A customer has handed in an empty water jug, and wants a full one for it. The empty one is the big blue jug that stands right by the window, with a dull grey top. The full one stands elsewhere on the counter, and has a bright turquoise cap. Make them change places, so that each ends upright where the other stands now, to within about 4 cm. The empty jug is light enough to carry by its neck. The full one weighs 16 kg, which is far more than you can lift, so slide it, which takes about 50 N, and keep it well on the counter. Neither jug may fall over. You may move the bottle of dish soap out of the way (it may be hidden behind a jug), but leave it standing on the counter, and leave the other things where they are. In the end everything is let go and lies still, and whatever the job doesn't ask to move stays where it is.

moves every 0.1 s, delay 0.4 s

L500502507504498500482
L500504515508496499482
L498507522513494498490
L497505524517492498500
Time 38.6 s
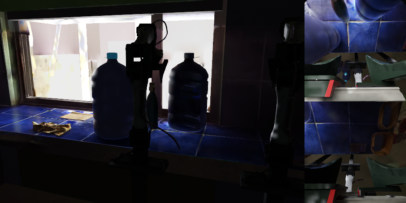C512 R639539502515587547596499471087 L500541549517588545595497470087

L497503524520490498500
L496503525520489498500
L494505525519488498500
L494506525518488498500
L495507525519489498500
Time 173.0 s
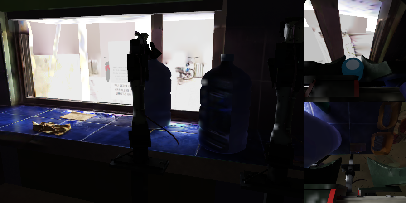C512 R639539502515587547596499471087 L507506626566466567570497429055

L529491524502492493490
L531491527502492494490
L500500500500500500490
L500500500500500500490
L501501494
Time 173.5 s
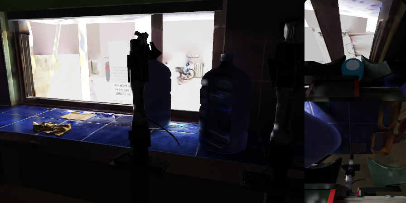C512 R639539502515587547596499471087 L508506627566466567570497429054

L499500493
L499501493
L500501493
L500501493
L501501493
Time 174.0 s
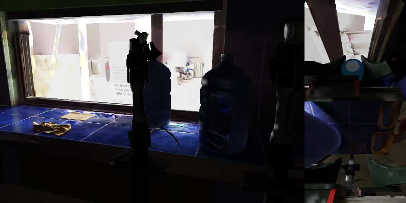C512 R639539502515587547596499471087 L508506627570468564567497426054

L500501493
L503498495500500498490
L506493499501501496490
L509493501501499495490
L512491505501498495490
L516491508501497494490
L519489511502496493490
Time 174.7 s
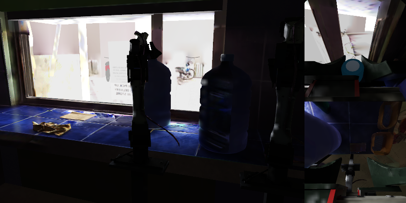C512 R639539502515587547596499471087 L508506627568467565568497427054

L522488514502495492490
L524487515502494491490
L525487516502493491490
L526487518502493491490
L528487521502493492490
L530487523501493492490
L530487525501493493490
L530488525502493493490
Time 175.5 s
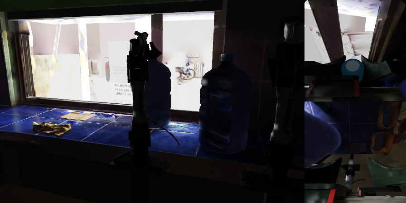C512 R639539502515587547596499471087 L508506628568467565568497427054

L530489525502492493490
L530489525502492493490
L530490525502491493490
L529491525502491493490
L529493525502491493490
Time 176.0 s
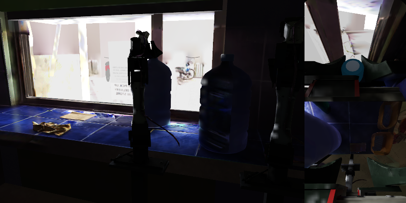C512 R639539502515587547596499471087 L509505631570471565567495426054

L529494526502491493490
L527492522504484494490
L525491519506477495490
L524490518506470496490
L525489518507465497490
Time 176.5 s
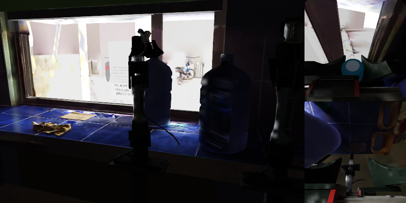C512 R639539502515587547596499471087 L511505635571474565566494425054

L529488517507464498490
L530487514508465499490
L541485514509462499490
L546482522511451498490
L549476541515432494490
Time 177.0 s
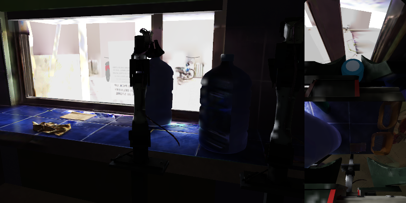C512 R639539502515587547596499471087 L512505636564475573574494433054

L556469560518422490490
L547470560516426491490
L547472556515434490490
L544474549515439491490
L543478538514440492490
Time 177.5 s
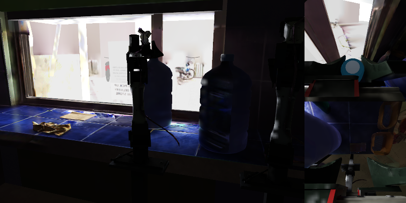C512 R639539502515587547596499471087 L511508626578484561561496421055

L541484525512444495490
L536490513509450496490
L535493505508458496490
L526497505506457498490
L542499498506468502490
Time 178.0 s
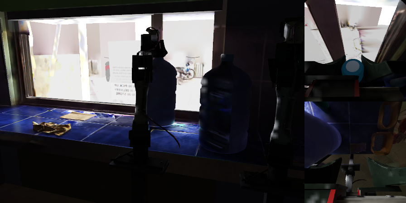C512 R639539502515587547596499471087 L518505636550477584586500449054

L537502500505468503490
L500500500500500500490
L500500500500500500490
L499499499
L495499495
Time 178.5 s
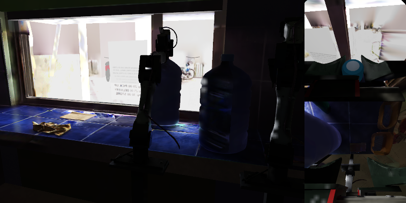C512 R639539502515587547596499471087 L519504639511476596599500489054

L494499490
L494499488
L494498488
L495496489504500501490
L496495489504501501490
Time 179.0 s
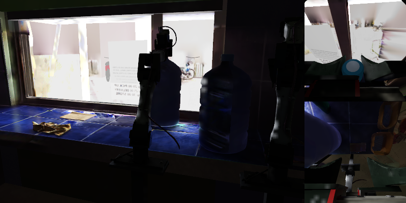C512 R639539502515587547596499471087 L518505636510479597599499489054

L497494489505501501490
L498493489505501501490
L498492489505502501490
L498490489506502501490
L499489489507502501490
